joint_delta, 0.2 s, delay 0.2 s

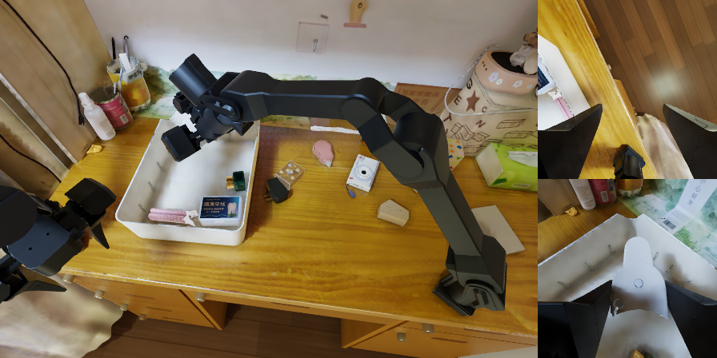R joints 16 134 116 -32 9 15, 252 155 108, 38 53 -76, 78 -62 -4, 50. L joints -49 58 56 -72 0 0, -80 229 164, -11 -24 -97, -91 42 0, 70. Camera -186 -62 566, 59 8 -81, 13 -99 0

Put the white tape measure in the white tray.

R491620539585497497459 L500500500500500500501
